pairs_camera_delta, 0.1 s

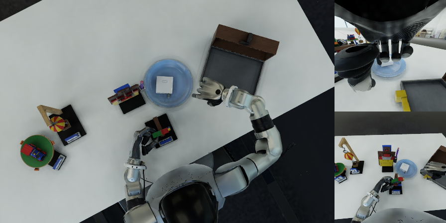R 124 -44 1250, -17 24 96, 88 47 4, 38, tips -7 -66 138, -8 -118 135, 5 -76 88, 19 -80 86, 30 -85 75. L -36 76 1243, 92 -40 2, -40 -92 -3, 11, tips 0 83 132, -3 107 132, 7 79 84, 22 81 85, 36 82 77. Camera 1339, 0 -7 -100

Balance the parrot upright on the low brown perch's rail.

R: position x=+0 y=+0 z=+0 rotation rx=+0.0 ry=+0.0 rz=-0.1 grip=+4 thumb thumb_x=+0 thumb_y=+0 thumb_z=+0 index index_x=+0 index_y=+0 index_z=+0 middle middle_x=+0 middle_y=+0 middle_z=+0 little little_x=+0 little_y=+0 little_z=+0 | L: position x=+0 y=+1 z=+2 rotation rx=-0.7 ry=+1.1 rz=-0.7 grip=-11 thumb thumb_x=+0 thumb_y=+0 thumb_z=+0 index index_x=+0 index_y=+0 index_z=+0 little little_x=+0 little_y=+0 little_z=+0
